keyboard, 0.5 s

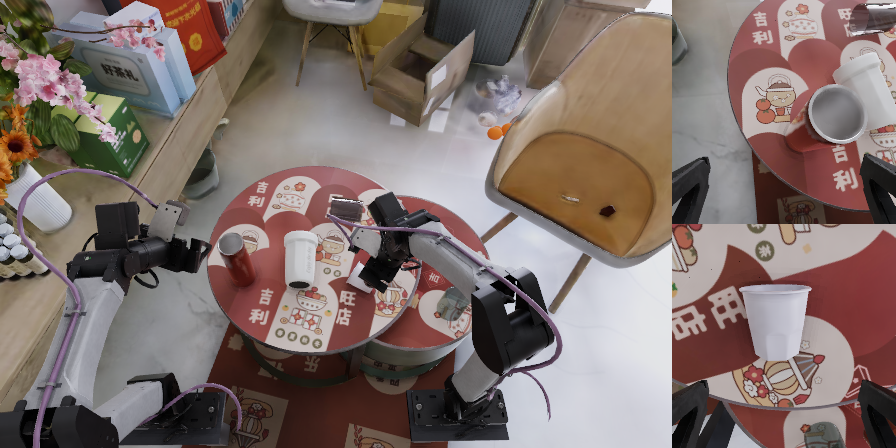R 115 859 426, -17 98 14, 53 -3 85, 89. L -305 743 426, 31 73 61, 93 -11 -34, 89. Camera 975, 1 84 54, 100 -2 0

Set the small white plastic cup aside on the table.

R> a2 s1 q1
